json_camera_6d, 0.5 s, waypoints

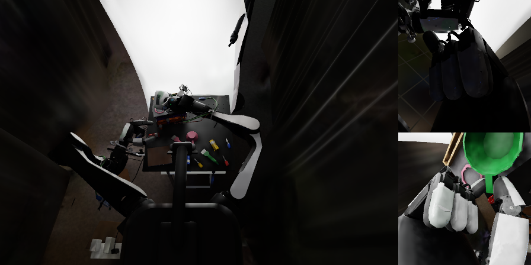R -152 -130 1184, 2 47 88, 89 40 -23, 9, tips 37 88 67, 37 54 72, 23 74 6, 39 72 -7, 54 70 -19. L -222 -8 1043, 87 -37 -34, -21 -88 43, 60, tips 33 -116 76, 35 -32 80, 19 -74 13, 34 -73 -1, 48 -73 -14. Camera 1163, -1 -46 -89
{"right": {"position": [-0.152, -0.130, 1.184], "rotation": [0.463, -0.785, 0.412, 0.886, 0.402, -0.230], "gripper": 0.009, "thumb": [0.037, 0.088, 0.067], "index": [0.037, 0.054, 0.072], "middle": [0.023, 0.074, 0.006], "ring": [0.039, 0.072, -0.007], "little": [0.054, 0.070, -0.019]}, "left": {"position": [-0.222, -0.008, 1.043], "rotation": [0.455, 0.305, 0.837, -0.207, -0.877, 0.433], "gripper": 0.060, "thumb": [0.033, -0.116, 0.076], "index": [0.035, -0.032, 0.080], "middle": [0.019, -0.074, 0.013], "ring": [0.034, -0.073, -0.001], "little": [0.048, -0.073, -0.014]}}

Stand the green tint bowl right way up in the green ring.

{"right": {"position": [-0.154, -0.125, 1.195], "rotation": [0.467, -0.786, 0.405, 0.884, 0.406, -0.230], "gripper": 0.000, "thumb": [0.037, 0.088, 0.067], "index": [0.037, 0.054, 0.072], "middle": [0.023, 0.074, 0.006], "ring": [0.039, 0.072, -0.007], "little": [0.054, 0.070, -0.019]}, "left": {"position": [-0.222, -0.008, 1.043], "rotation": [0.457, 0.315, 0.832, -0.192, -0.878, 0.438], "gripper": 0.066, "thumb": [0.033, -0.116, 0.076], "index": [0.035, -0.032, 0.080], "middle": [0.019, -0.074, 0.013], "ring": [0.034, -0.073, -0.001], "little": [0.048, -0.073, -0.014]}}
